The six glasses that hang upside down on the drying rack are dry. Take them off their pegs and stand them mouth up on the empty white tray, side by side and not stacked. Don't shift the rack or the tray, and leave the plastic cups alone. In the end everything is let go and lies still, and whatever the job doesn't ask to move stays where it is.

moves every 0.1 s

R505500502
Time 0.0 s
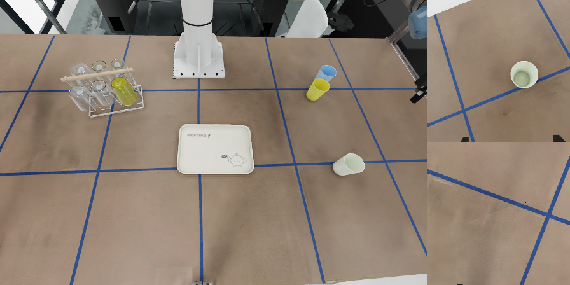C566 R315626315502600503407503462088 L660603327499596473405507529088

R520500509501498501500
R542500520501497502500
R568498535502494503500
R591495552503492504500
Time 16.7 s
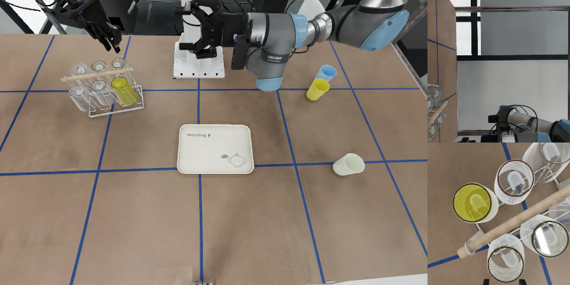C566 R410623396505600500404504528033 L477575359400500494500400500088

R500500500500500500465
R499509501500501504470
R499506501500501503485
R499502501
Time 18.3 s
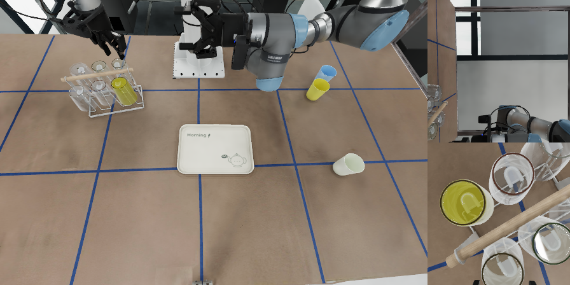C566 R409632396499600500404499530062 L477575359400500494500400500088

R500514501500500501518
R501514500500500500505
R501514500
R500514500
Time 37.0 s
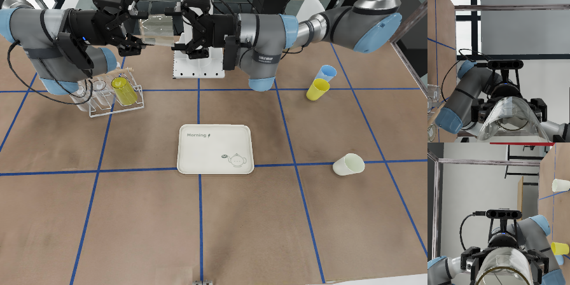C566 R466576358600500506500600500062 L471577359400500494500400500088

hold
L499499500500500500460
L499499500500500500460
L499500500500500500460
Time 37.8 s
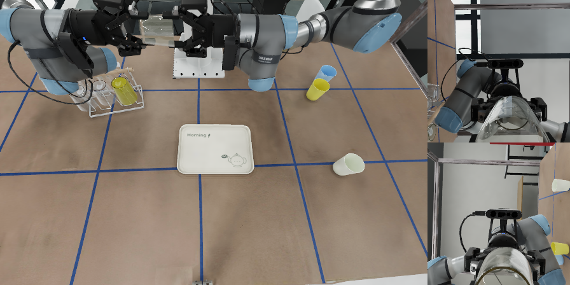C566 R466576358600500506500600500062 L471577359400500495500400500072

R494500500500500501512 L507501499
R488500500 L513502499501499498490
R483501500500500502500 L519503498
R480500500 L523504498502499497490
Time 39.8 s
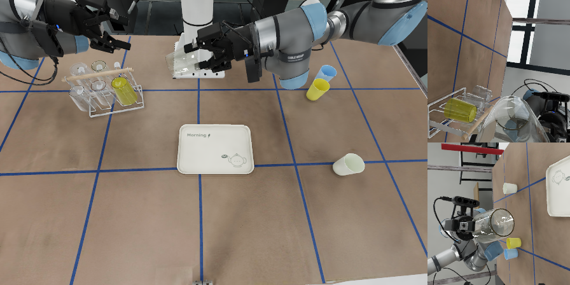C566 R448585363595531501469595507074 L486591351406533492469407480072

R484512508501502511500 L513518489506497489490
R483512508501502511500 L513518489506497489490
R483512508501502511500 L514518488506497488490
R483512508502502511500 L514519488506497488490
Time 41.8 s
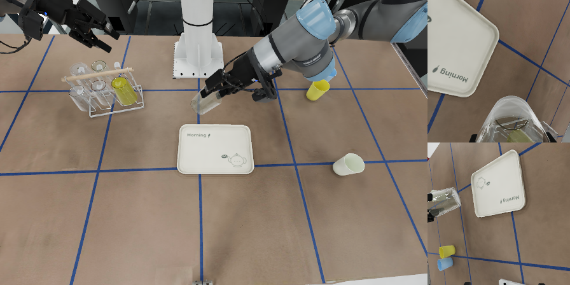C566 R429600372571570496431571516074 L501613337433574494436438455072

R484512508501502511500 L512516489505497489490
R484512508502502511500 L512516489505497489490
R483512509502502511500 L513518488505496489490
R483512509502502511500 L514518488505496488490
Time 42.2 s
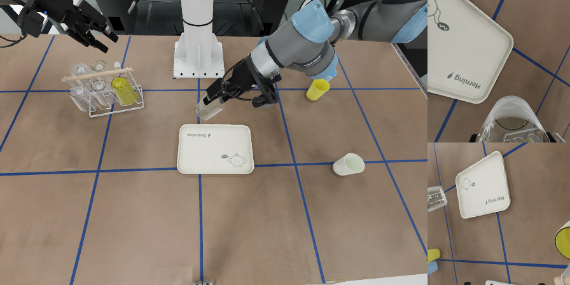C566 R425603374565576496425564518074 L504617335440580496432446450072

R484511509502502510500 L513517489504496489490
R484512509502502510500 L513517489504496488490
R484512508501502511500 L513517488504496488490
R483512508501502511500 L513518488504496488490
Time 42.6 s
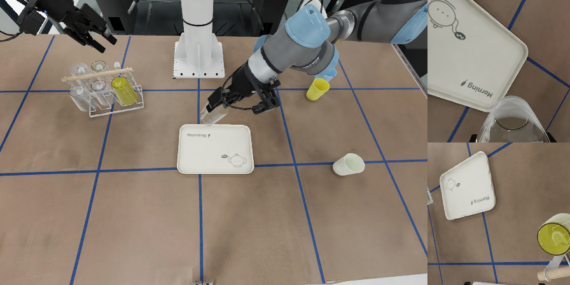C566 R421606376558582496420557520074 L507622333448586498429455446072

R483512509501502511500 L514518487504496488490
R484511508502502511500 L513517488504496489490
R484511509502502511500 L513517488504496489490
R484511508502502511500 L513518488504495488490
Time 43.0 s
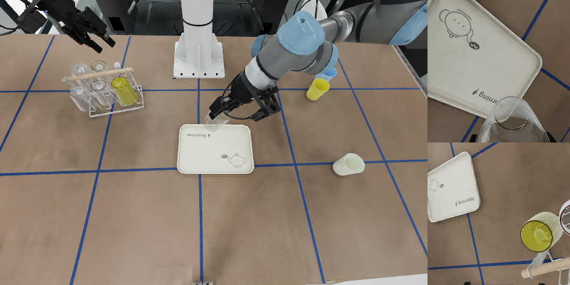C566 R418609378550587496416549522074 L510626330457590499427464442072

R483512509502502511500 L514518488504495488490
R483512509502503511500 L514518488504495488490
R484511508502502511500 L513517488504495488490
R484511508501502511500 L513517488504495488490
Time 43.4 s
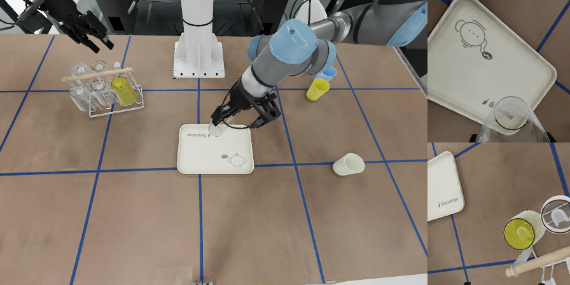C566 R414612380541591497412541524074 L513630327466594501426474438072

R483511508501502511500 L513517488504495488490
R483512509501502511500 L514518488504495488490
R483512509502503511500 L514518488504495488490
R484511508502502511500 L514517488503496489490
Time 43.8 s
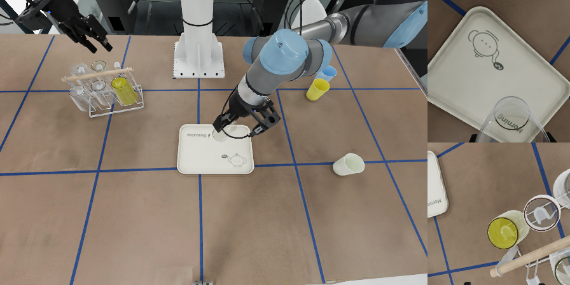C566 R410615382534594497409533526074 L515634325474596503426482435072

R484511508502503511500 L513517488503495488490
R483511508502503511500 L513517488503495488490
R483511509502503511500 L514517488503495488490
R483512509502503511500 L514518488503495488490
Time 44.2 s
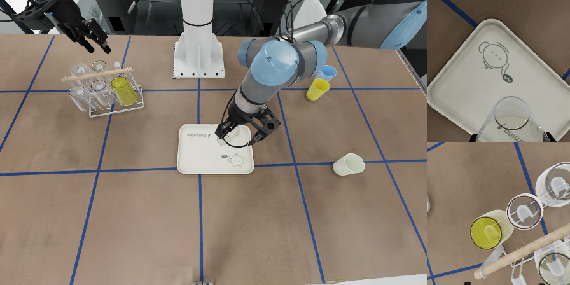C566 R406618384524597498407523529074 L519639322484599505428492431072

R484511509502502510500 L513517489503495489490
R484511508501502511500 L512517490502497491490
R484511508501502511500 L512518490502498494490
R484511508501503511500 L512518490501499497490
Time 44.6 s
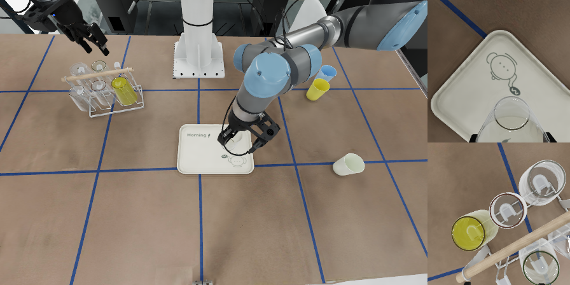C566 R402621386515599499406514530074 L522643319492599507430499429072

R484511509501503511500 L512519489
R484511508501503511500 L511517489
R485511508501502509500 L512516488
R486510508501502507500 L512517489
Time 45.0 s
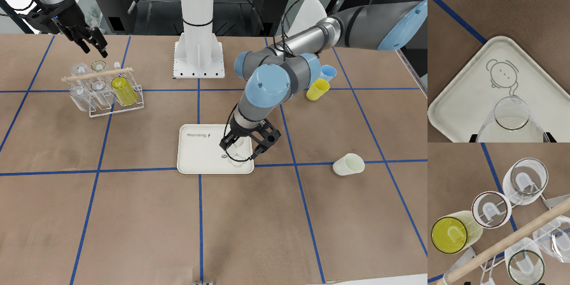C566 R398624388506600499406506533074 L524647317492599507430500429072

R487510507501502505500 L513517489
R487509507501501504500 L512516490
R487509506501501504500 L512515491
R488509506501501504500 L511513492
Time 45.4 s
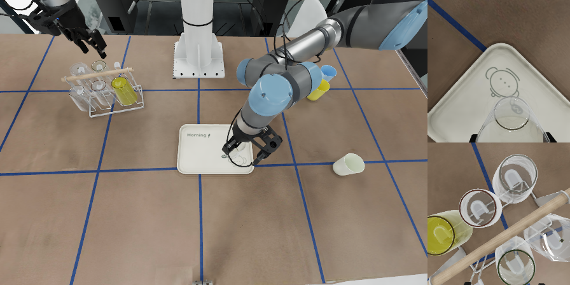C566 R395626389502600500406502534074 L526650314492599507430500429072

R490508505500501503500 L510511493
R492508504 L509511494
R493508503 L507511495
R495508502 L507511496
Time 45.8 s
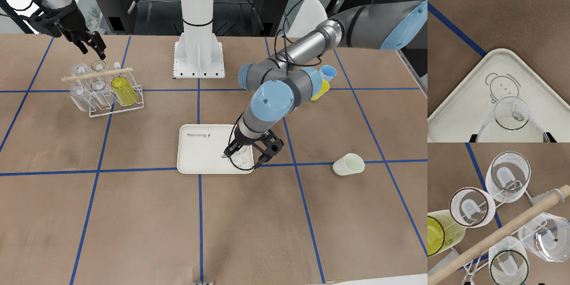C566 R393628390500600500406500534074 L528653313492599507430500429072

R496508502 L506510497
R496508501 L505510497
R497507501 L505509498
R497507501 L505508498
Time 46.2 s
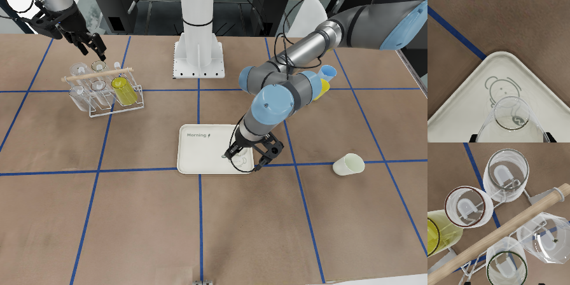C566 R392630391500600500406500534074 L528655312492599507430500429072

R497506501 L504508499
R497505501 L504507499
R498505501 L504507499
R498504501 L503507499
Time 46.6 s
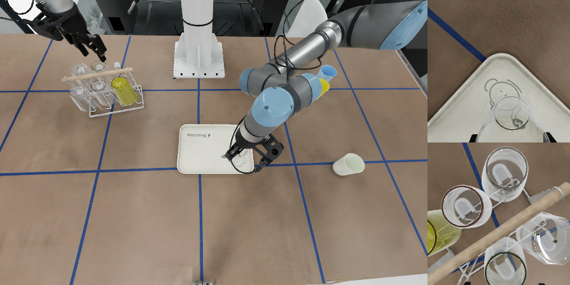C566 R392631391500600500406500534074 L529656312492599507430500429072

R498504501 L503507500
R498504500 L503506500
R498504500 L503506500
R498504500 L503506500
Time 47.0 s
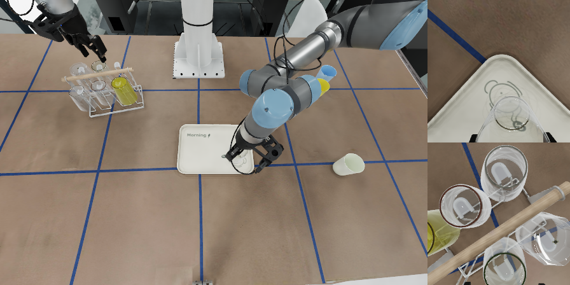C566 R392632391500600500406500534074 L529657311492599507430500429072

R498504501 L503506500
R498504501 L503506500
R498504501 L503506500
R498504501 L503506500
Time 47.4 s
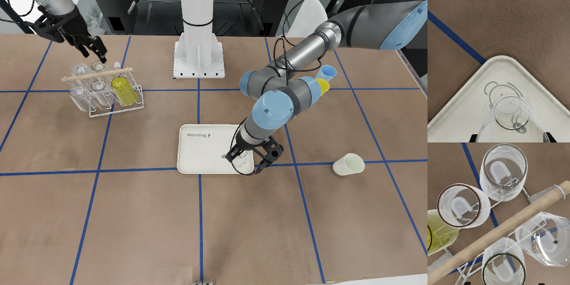C566 R391633391500600500406500534074 L530658311492599507430500429072

R498503500 L503506500
R498503500 L502505500
R499502500 L502504501
L502503501
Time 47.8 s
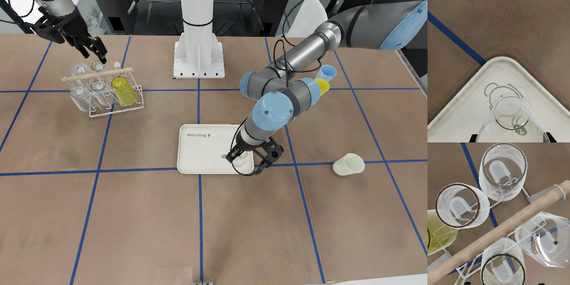C566 R391633391500600500406500534074 L530659311492599507430500428072

L502502501
L502502501
L502502501
L501502501
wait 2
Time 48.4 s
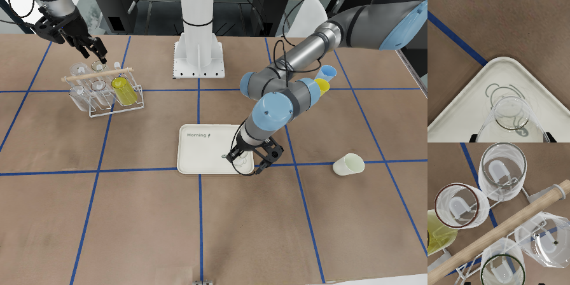C566 R391634391500600500406500534074 L530660311492599507430500428072

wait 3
L501500499
L502500499
L503501499
L504501499
L504501499
L504501499
L504501498
L505501498
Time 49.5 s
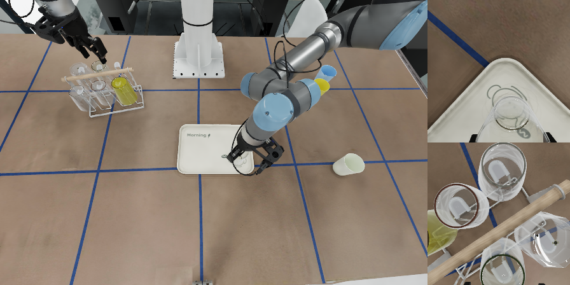C566 R391634391500600500406500534074 L531660311492599507430500429072

L505501498
L504500498
L503501498
L503502499
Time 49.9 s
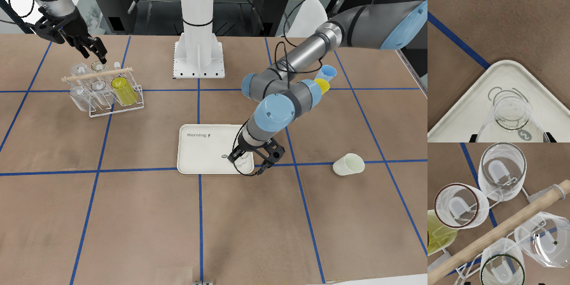C566 R391634391500600500406500534074 L532661311492599507430500429072

L502502499
L501503499
L500502499
L500503500
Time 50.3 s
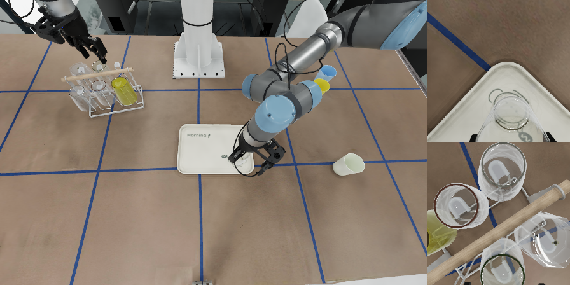C566 R391634391500600500406500534074 L532661311492599507430500429072

L500503500
L499503500
L499503500
L499504501
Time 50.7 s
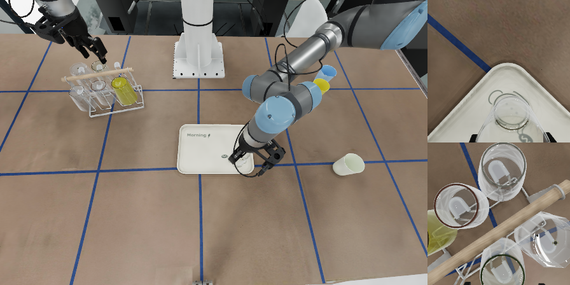C566 R391634391500600500406500534074 L533662311492599507430500428072

L499504501
L499504501
L499505501
L499504501
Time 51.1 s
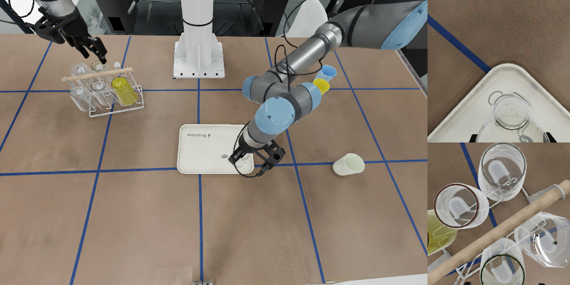C566 R391634391500600500406500534074 L533663311492599507430500428072

L498504501
L498504501
L500500500
hold
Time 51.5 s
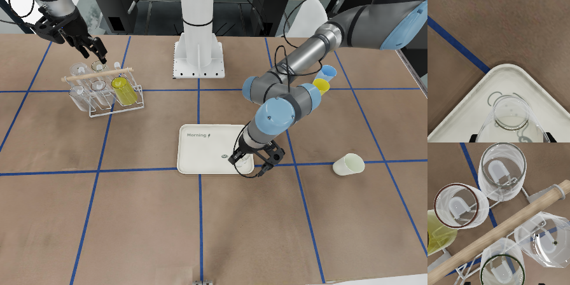C566 R391634391500600500406500534074 L533663310492599507430500429072

hold
L500498500
L500497500
L499496500
L498495500
L498495500
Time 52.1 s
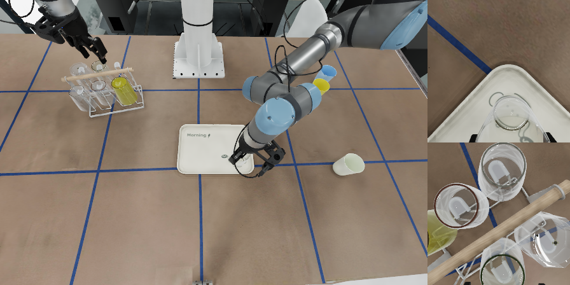C566 R391634391500600500406500534074 L533663311493599507430500428072

L498496500
L498496499
L498497499
L498497499
L498498500
R500504500 L497498500
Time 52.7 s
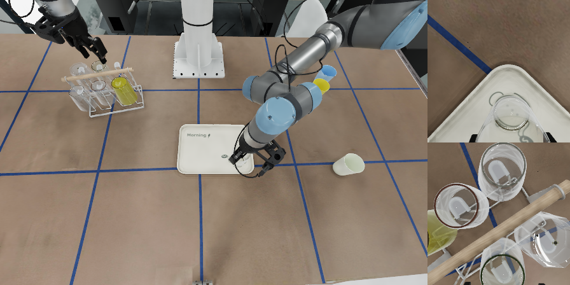C566 R391634391500600500406500534074 L533662310493599507430500428072

R500508500 L498498500
R500512500
R499514500
R499515500
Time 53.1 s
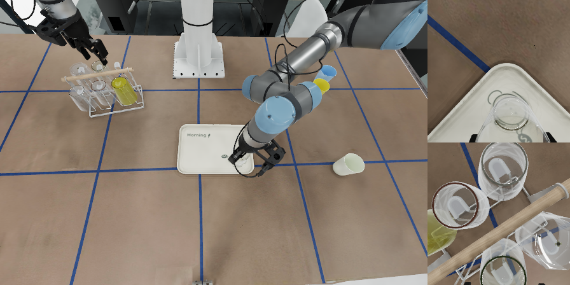C566 R391636391500600500406500534074 L532662310492599507430500429072

R499514500
R499512500
R499511500
R499510500
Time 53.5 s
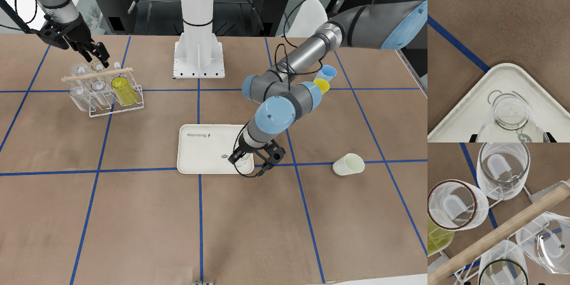C566 R391638391500600500406500534074 L532662310492599507430500429072

R499510500
R499509500
R499509500
R500508500
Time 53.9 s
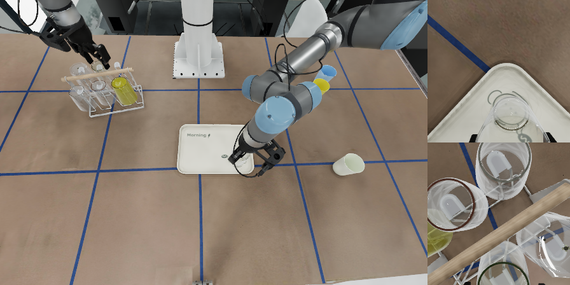C566 R391640391500600500406500534074 L532662310492599507430500429072

R500507500
R500507500
R499506500
R499506500
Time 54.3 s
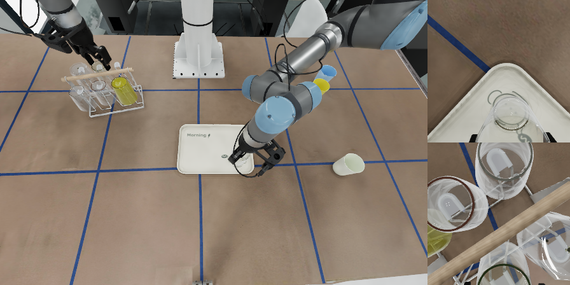C566 R391642391500600500406500534074 L532662310492599507430500429072

R499505500
R499505500
R499505500
R499505500
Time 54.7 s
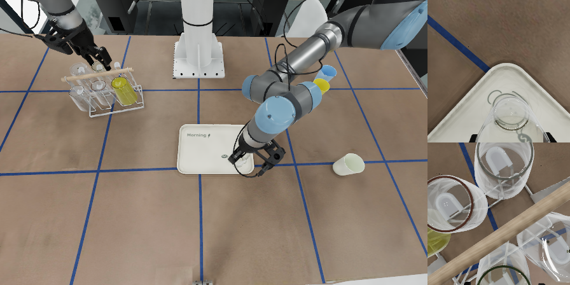C566 R391643391500600500406500534074 L532662310492599507430500429072

R500505500
R500505500
R500505500
R499505500
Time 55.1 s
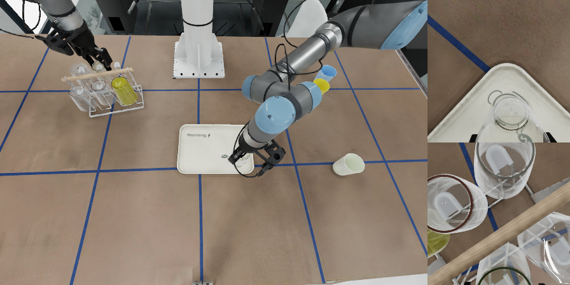C566 R391644391500600500406500534074 L532662310492599507430500429072

R499504500500500500460 L500501500500500500516
R499503500500500500460 L500500500500500500516
R499503500500500500460 L499500500500500500516
R499502500 L499500500500500500516
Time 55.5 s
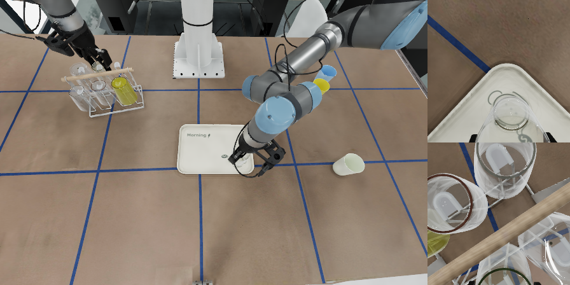C566 R391644391500600500406500534066 L532662310492599507430500428072

R499502500500500500460 L499500500500500500516
R499502500500500501460
R498502500500500501460
R498502500500500501460
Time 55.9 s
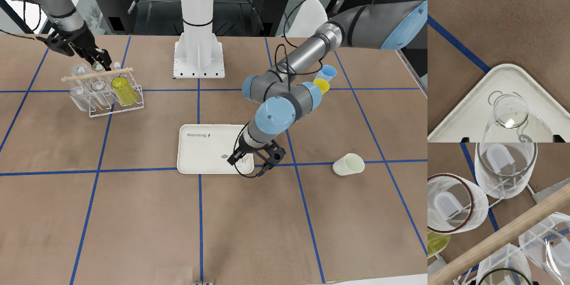C566 R391644391500600500406500534061 L533662310492599507430500428088

R498502500
R498502500
R500496501 L499493500
R502491502 L499486500
R502480502 L500466500
R503468502 L500447500
R502460501 L493433504498503507500
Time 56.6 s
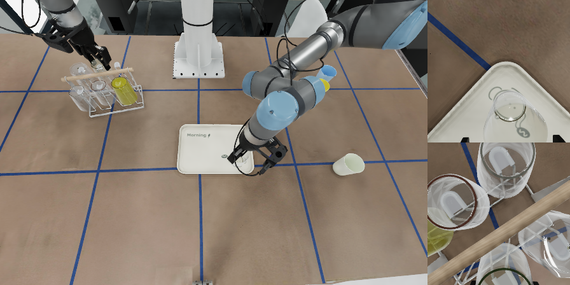C566 R392642392500600500406500534061 L532657311493599507430500428088

R500455501 L486424510496506514500
R500452501 L473425519494508520500
R499451500 L465429528493510523500
R503448498500498492490 L459436531492510525500
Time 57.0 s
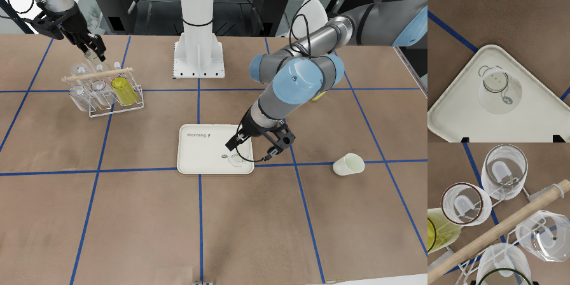C566 R392629392500600500406500534061 L526638314479598504427487433088

R507445496499496484490 L458443533492510526500
R517448489497495477490 L459448532491510526500
R527451484496493472490 L460452532491510526500
R535455479495493469490 L460454533490510526500
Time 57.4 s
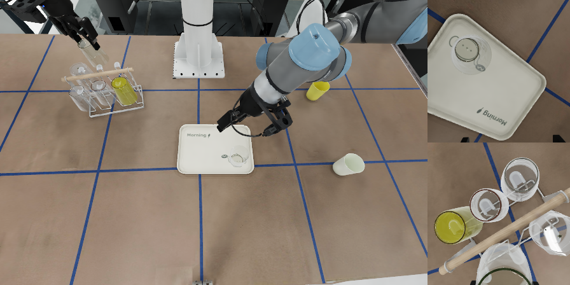C566 R396617389517599499406516531061 L515625321458591499427466441088

R539459476495493468490 L460455533490510526500
R541462474495493468490 L460455533489510526500
R542462473495493468490 L460455532489509526500
R544463472494493468490 L460455532489509526500
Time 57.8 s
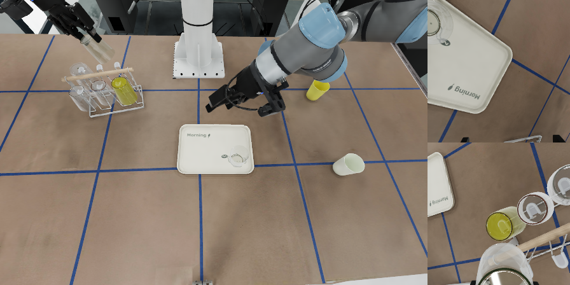C566 R405609384540592497411539525061 L506615328442581496431448450088

R544463472494493468490 L460455532489508526500
R544463472495494468490 L460455532489508526500
R543463472495494468490 L460455532489508526500
R543463472495494468490 L460455532488508526500
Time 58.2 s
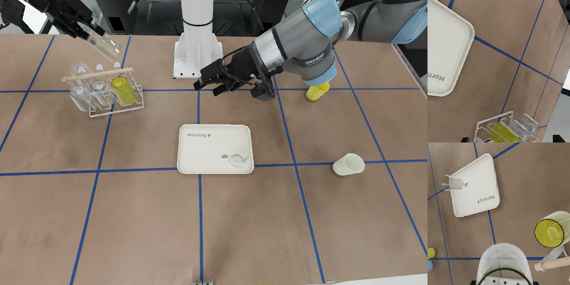C566 R416600378563578496424563519061 L496604335425566493441429460088

R543463472495494468490 L461455532488507526500
R543463473495493468490 L461456531488507526500
R543463473495493468490 L460455531487507526500
R543463473495493468490 L460454531487506526500
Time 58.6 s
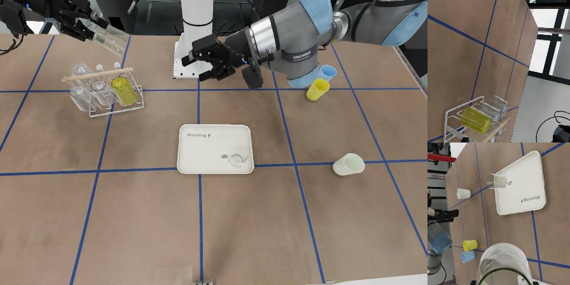C566 R428590370584555497446583512061 L485592343411545492458413474088

R543462473496493468490 L460454531487506526500
R543462473495493467490 L460454531486505526500
R543462472495493467490 L460454531486505526500
R543462472495494467490 L461454531485505526500
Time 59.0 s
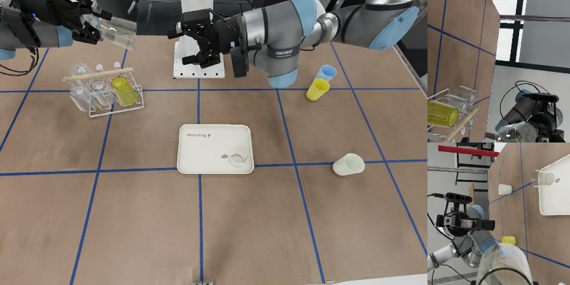C566 R439581364595530501470595506061 L475581351403524492477404486088

R542462472494494467490 L461454531485504526500
R536468477495495472490 L467462526488503522500
R529474482496496477490 L473469521490502518500
R519483488498497485490 L483479514493501512500
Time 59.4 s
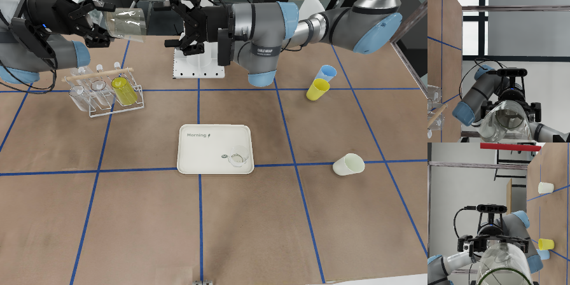C566 R448573358600506504494600501061 L467572357400505494496400497088

R511490493499498491490 L490488508496501507500
R506495496499499495490 L495493504498501504500
R503498498 L498497502
hold
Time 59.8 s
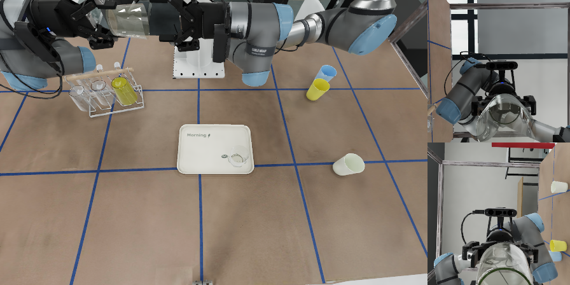C566 R450571357600500506500600500061 L465570358400500494500400500088

hold
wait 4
R501500500 L498501499
R503500500 L497502498
R504500500 L496503498
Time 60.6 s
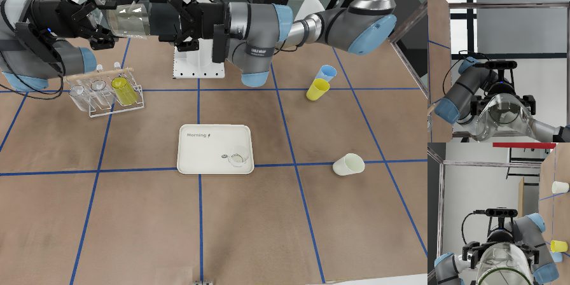C566 R450571357600500506500600500061 L465570358400499495501400500088

R505500500 L495503498
R504500501 L496503498
R504500501 L496502498
R504499501 L496501499
